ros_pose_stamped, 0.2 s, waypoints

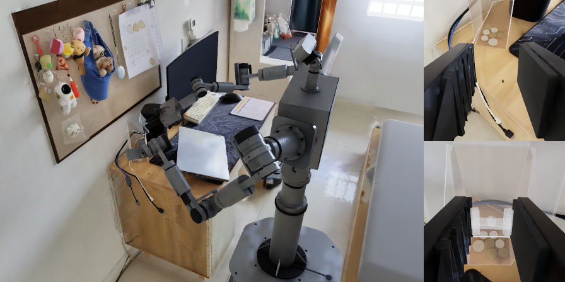R 654 -13 199, 75 42 -51, 49 -87 1, 26. L 571 185 189, 51 -63 -59, -76 -64 2, 29. Camera -168 1226 1098, 31 -77 -56, -93 -37 0
right_pose: {position: {x: 0.6538, y: -0.0130, z: 0.1990}, orientation: {x: -0.839, y: -0.224, z: -0.480, w: 0.121}}
right_gripper: {position: 0.0257}
left_pose: {position: {x: 0.5707, y: 0.1851, z: 0.1894}, orientation: {x: 0.810, y: -0.371, z: 0.408, w: 0.201}}
left_gripper: {position: 0.0288}

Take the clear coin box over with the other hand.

right_pose: {position: {x: 0.6548, y: -0.0096, z: 0.2176}, orientation: {x: -0.872, y: -0.230, z: -0.417, w: 0.111}}
right_gripper: {position: 0.0114}
left_pose: {position: {x: 0.6025, y: 0.1348, z: 0.1855}, orientation: {x: 0.766, y: -0.398, z: 0.448, w: 0.233}}
left_gripper: {position: 0.0224}
